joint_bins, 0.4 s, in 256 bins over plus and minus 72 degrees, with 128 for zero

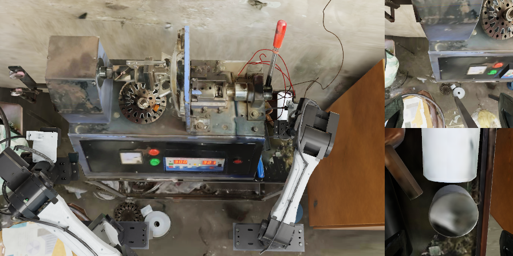R joints -19 157 77 -1 -3 -18, 385 -356 -245, 17 -1 -99, -2 -100 0, 82. L joints 47 61 79 -83 25 42, 189 330 275, 56 -1 -83, 0 -100 2, 84. Camera 6 -4 1342, 24 0 -97, 2 -100 0

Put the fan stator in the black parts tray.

126 91 85 138 127 131 146 129 128 128 128 128 129 219
